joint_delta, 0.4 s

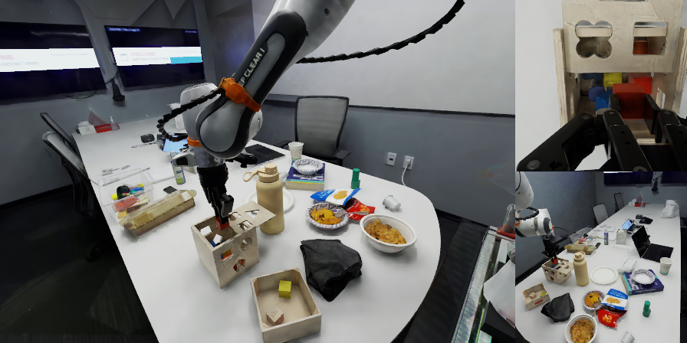R joints 3 35 21 -109 -19 141 -53, 577 245 176, -1 0 -100, -100 5 1, 28. Camera 108 469 542, 71 -56 -42, -65 -76 -9

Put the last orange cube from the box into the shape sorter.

R535584459534481553510472
